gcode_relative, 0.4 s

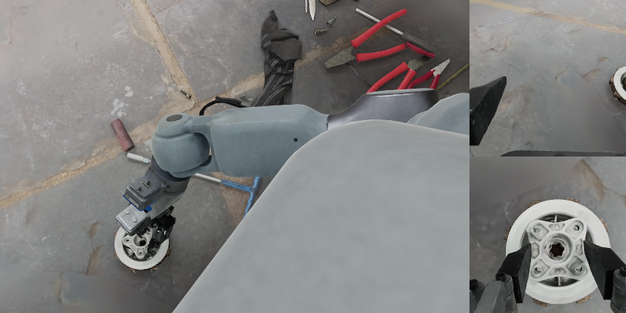R 361 -22 53, 5 50 -87, 100 -10 0, 49. L 295 202 237, 80 -14 -58, -16 -99 1, 101. Camera 88 28 1203, 19 -25 -95, -80 -61 0

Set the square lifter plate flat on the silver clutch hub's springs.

T1 G91 G1 X1.3 Y1.2 Z-0.5 A0.0 B0.0 C0.0 S11.6
